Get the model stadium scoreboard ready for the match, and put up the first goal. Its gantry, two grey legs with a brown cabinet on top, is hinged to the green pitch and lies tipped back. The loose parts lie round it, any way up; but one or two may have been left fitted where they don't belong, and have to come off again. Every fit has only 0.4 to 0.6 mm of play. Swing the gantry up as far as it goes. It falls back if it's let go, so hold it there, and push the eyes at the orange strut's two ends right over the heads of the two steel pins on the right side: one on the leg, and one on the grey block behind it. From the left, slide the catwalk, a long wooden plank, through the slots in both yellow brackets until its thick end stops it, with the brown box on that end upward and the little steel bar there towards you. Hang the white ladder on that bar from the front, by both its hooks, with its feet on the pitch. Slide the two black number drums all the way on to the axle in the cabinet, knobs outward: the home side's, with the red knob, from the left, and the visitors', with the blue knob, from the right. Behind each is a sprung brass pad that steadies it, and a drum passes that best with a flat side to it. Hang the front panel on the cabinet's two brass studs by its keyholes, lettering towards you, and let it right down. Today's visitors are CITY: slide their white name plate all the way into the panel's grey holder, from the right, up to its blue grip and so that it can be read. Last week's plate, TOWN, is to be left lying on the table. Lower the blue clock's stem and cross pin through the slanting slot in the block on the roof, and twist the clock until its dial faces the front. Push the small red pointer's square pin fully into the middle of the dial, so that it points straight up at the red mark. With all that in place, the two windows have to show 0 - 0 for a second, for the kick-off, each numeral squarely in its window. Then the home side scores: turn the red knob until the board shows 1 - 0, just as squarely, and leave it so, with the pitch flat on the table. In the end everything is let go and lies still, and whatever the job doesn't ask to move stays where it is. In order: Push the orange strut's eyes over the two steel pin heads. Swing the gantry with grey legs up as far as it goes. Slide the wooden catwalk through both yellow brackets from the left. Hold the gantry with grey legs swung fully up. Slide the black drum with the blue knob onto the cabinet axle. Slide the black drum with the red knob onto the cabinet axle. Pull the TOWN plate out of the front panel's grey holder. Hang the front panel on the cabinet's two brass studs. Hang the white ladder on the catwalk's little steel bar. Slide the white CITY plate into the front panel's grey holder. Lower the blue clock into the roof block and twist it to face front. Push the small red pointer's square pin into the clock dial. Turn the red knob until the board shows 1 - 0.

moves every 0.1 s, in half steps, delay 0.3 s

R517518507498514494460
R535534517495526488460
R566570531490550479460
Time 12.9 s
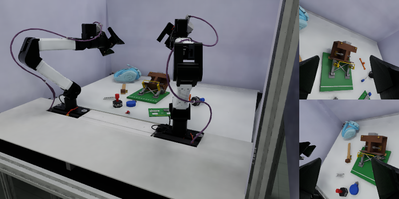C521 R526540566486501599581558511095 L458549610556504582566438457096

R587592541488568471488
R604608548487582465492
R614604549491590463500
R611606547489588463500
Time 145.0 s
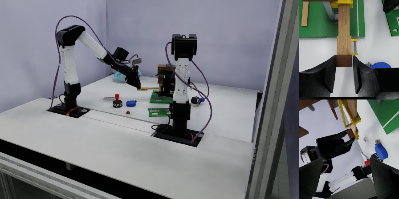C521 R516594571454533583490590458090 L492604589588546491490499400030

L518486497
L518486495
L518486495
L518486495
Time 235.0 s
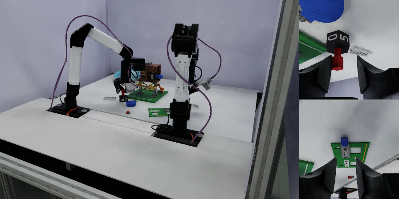C521 R545609548500600501504501400035 L464615579492599507415497447045

L509502517517454507500
L509502517514466505500
L507502515512478503500
L507502515510486503500
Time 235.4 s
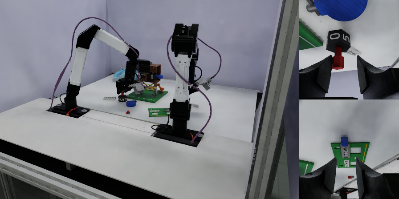C521 R545609548500600501504501400035 L465615579484598510436498423045

L505502514510490503500
L505502516508492503500
L507502517508494503500
L507502515508494503500
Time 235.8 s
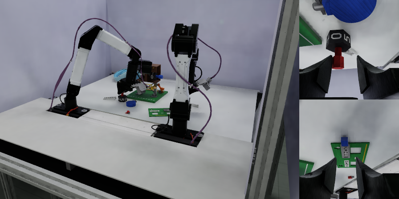C521 R545609548500600501504501400035 L466615579483598511443499418045

L507502513508496503500
L503502508506498502500
L502500506
hold
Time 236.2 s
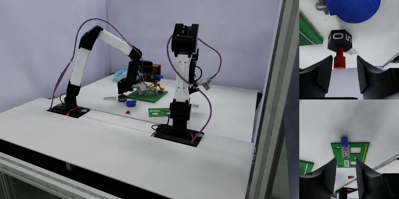C521 R545609548500600501504501400035 L466615580481597512444500417045

hold
hold
hold
hold
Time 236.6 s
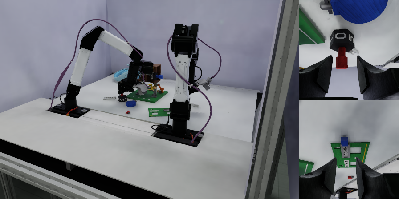C521 R545609548500600501504501400035 L467615581481597514445501416045

L494500504498492500500
L485498509496482500500
L485496515496478500500
L484496523496478498500
L489498515496484498500
L494502504496492498500
L498502496496496500500
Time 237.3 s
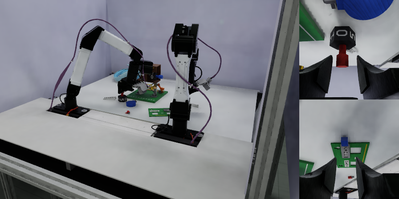C521 R545609548500600501504501400035 L465615583480597514450502413045

L498502494
L498502494
L498502494
L500502496
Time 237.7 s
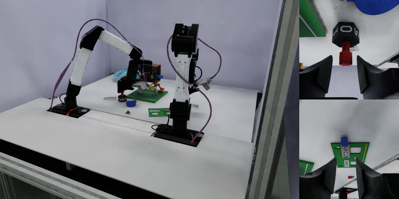C521 R545609548500600501504501400035 L464615585479597513454502411045

L500502496
hold
hold
hold
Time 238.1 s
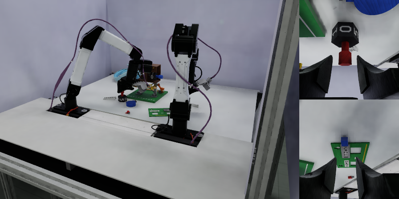C521 R545609548500600501504501400035 L464615585479597513454502411045

hold
hold
L500500502500500500463
L500500502500500500463
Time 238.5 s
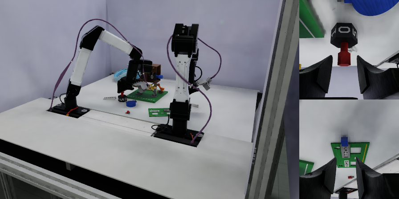C521 R545609548500600501504501400035 L464615584479597511454501411045

L500500502500500500472
L500500502500500500487
L500500502500500500487
L500500502500500500487
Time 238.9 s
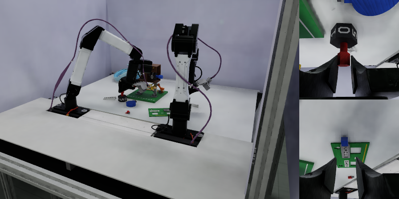C521 R545609548500600501504501400035 L464615584479597511455501411022

L484486497
L467474491496502500490
L467448487485504485490
L467424481474504470490
L493392487467508439490
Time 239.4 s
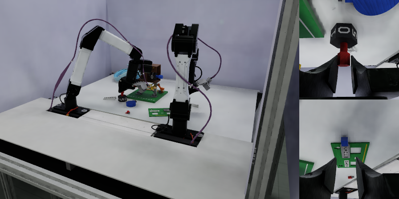C521 R545609548500600501504501400035 L464615584479597511455500411022

L517376493462512417490
L530372502468518403490
L539372509476522398490
L547372514490528393490
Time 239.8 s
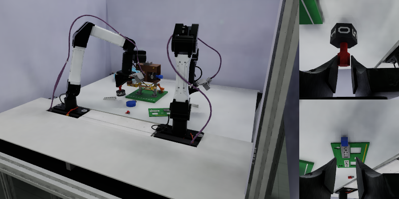C521 R545609548500600501504501400035 L461604585496600501458499409022

L553368518503530390490
L552368524519536389490
L548370526529538390490
L544376528541542393490
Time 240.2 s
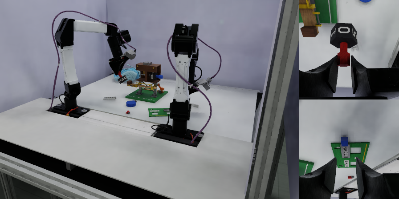C521 R545609548500600501504501400035 L462585589539592491459508409022

L542374531550542396490
L538374531564544401490
L532374533576544406490
L526388528583544414490
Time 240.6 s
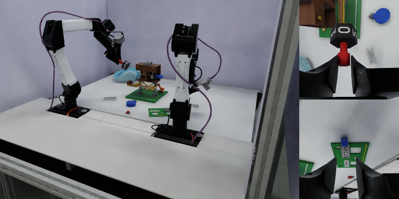C521 R545609548500600501504501400035 L463570595576565494463535414022

L520402526586542423490
L518418522590540433490
L515428517591538441490
L513446515592536449490
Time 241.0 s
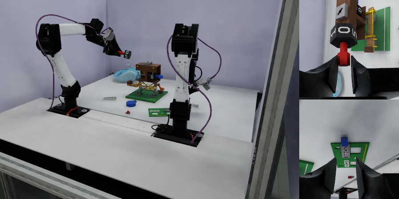C521 R545609548500600501504501400035 L464559602594533497474568431022

L509460513592534455490
L509490517587530463490
L507512519581526468490
L507534519576522474490
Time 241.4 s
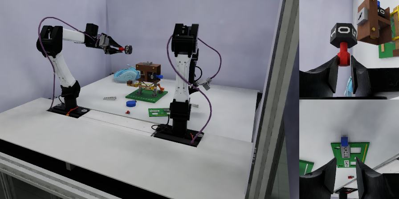C521 R545609548500600501504501400035 L465555607599510493487590459022

L505546518574518478490
L506578525558514483490
L506608529543510487490
L504622526523506494490
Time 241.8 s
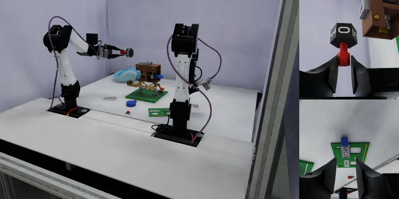C521 R545609548500600501504501400035 L467563614599501485496598483022

L502620522510502497490
L510572505512502497490
L517538491516502495490
L524508480516502495490
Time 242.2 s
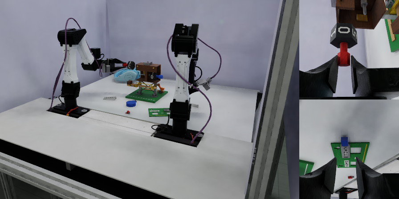C521 R545609548500600501504501400035 L468585621598500481498599489022

L528496474516500495490
L535498467512504495490
L535502465508504497490
L524502472508502497490
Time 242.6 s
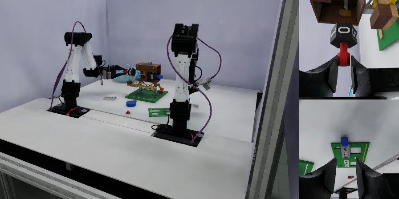C521 R545609548500600501504501400035 L469593622598500481498599489022

L514498479506500498490
L505496486506498498490
L503496488506498498490
L503496486506498498490
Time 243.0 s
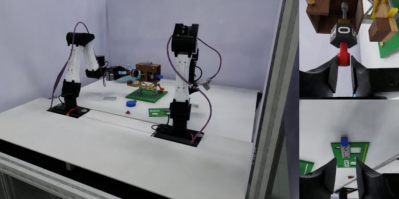C521 R545609548500600501504501400035 L473594619598500478498600491022

L503496486506500498490
L503494488506500496490
L505488492508500497490
L502486496506500496490
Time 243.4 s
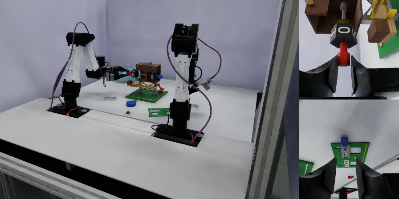C521 R545609548500600501504501400035 L473595619598500479498600490022

L500492498
L500492500
L500494500
hold
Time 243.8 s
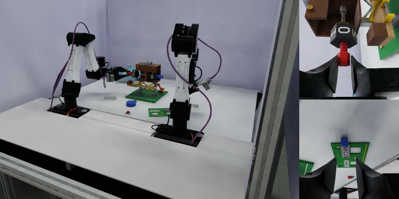C521 R544609548500600501504501400035 L474594618598500479498600493022

hold
hold
hold
hold
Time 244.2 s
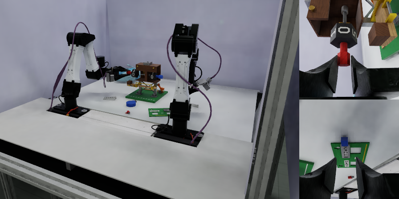C521 R544609548500600501504501400035 L474594618598500479499600494022

hold
L506500500500498500490
L512500501
L518500497
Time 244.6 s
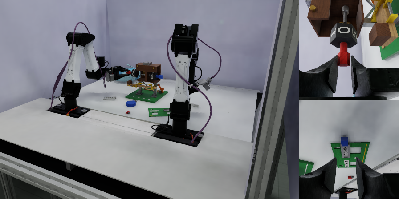C521 R544609548500600501504501400035 L474593618598500479499600493022

L521502494
L516502495
L512504499
L508504501
L506504500
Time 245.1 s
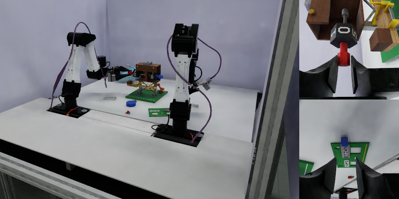C521 R544609548500600501504501400035 L477593616598500478499600493022

L506504498
L506504496500500500490
L506504496
L504504498
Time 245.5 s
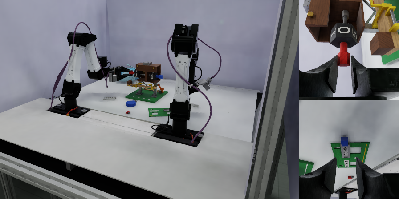C521 R545609548500600501504501400035 L478594616598500479499600493022

L502504500
L500504500
L500504500
L500504500
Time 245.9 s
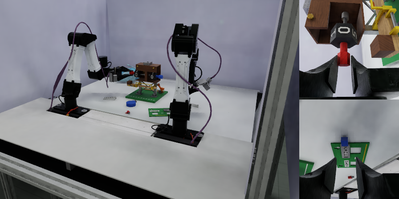C521 R545609548500600501504501400035 L479593616598500479499600494022

L500504500
L500506500
L500506500
L500506500
L500506500
L500506500
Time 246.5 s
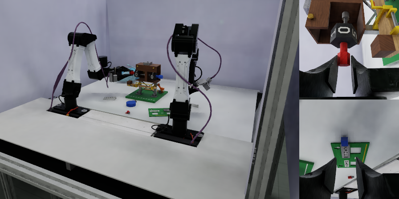C521 R545609548500600501504501400035 L479593616598500479499600494022

L500506500
L500506500
L500504500
L500504500
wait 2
L502504500
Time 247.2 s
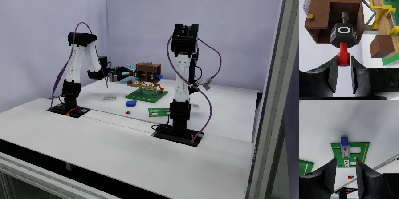C521 R544609548500600501504501400035 L479594616598500479499600494022

L502504500
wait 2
L502496500
L504496500
L504496498
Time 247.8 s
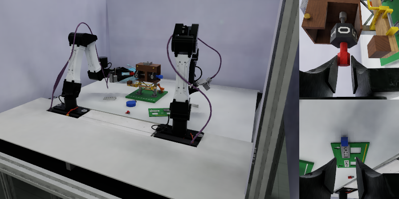C521 R544609548500600501504501400035 L479595615598500479499600493022

L506496498
L506496496
L508496497
L508496497
L508496497
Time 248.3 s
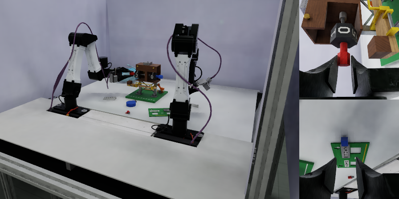C521 R544609548500600501504501400035 L479595616598500479499600493022

L508496497
L506496496
L506496496
L506496496
L506496496
L504498496
L502498496
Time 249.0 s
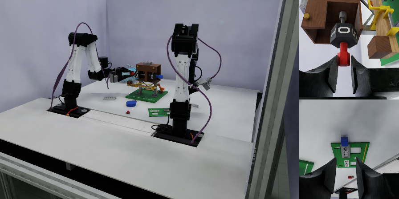C521 R544609548500600501504501400035 L479595616598500480499600493022

L502498496
L500498496
L500498496
hold
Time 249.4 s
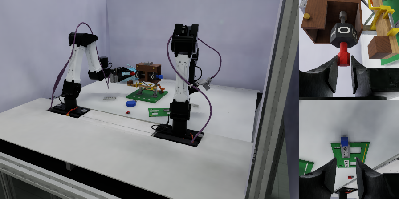C521 R544609548500600501504501400035 L480595616598500480499600493022

L498498500
L496498502
L494496502
L494496504
L494496502
L494496502
L494496502
L494496502
L494496502
L494496502
L494496502
L496496502
L496496502
L496496502
L496496502
L498496502
L498496502
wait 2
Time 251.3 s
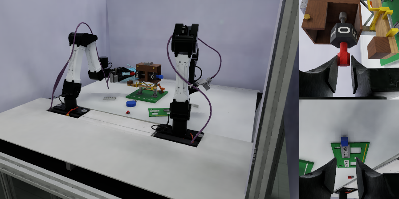C521 R544609548500600501504501400035 L480595615598500479498600493022

hold
hold
hold
hold
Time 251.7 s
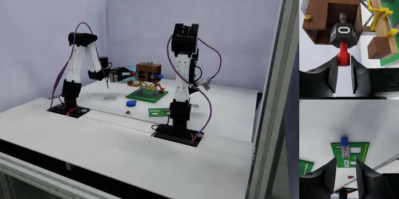C521 R544609548500600501504501400035 L479594615598500479499600493022

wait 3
L502496504
L502496504
L502496504
L502498504
hold
hold
L504502500
L506502498
L506502498
L506502498
L506502498
L508502497
L508502497
L508502497
L506502496
L506502496
